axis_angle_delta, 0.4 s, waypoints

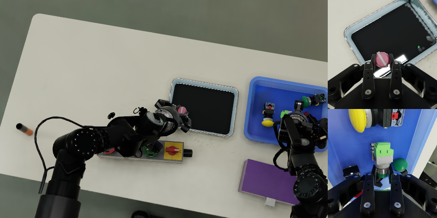R 520 -374 56, 42 -29 -86, 91 6 42, 27. L 472 10 58, 45 -31 -84, -54 -84 2, 32. Camera 135 9 1374, 25 4 -97, 18 -98 0

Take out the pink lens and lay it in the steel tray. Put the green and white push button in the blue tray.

right position: 0.0 0.0 -1.6; rotation: 0.08 -0.39 -0.92 0.3; gripper: 4.0
left position: 0.0 0.1 -1.6; rotation: 0.60 -0.80 -0.07 0.1; gripper: 4.6
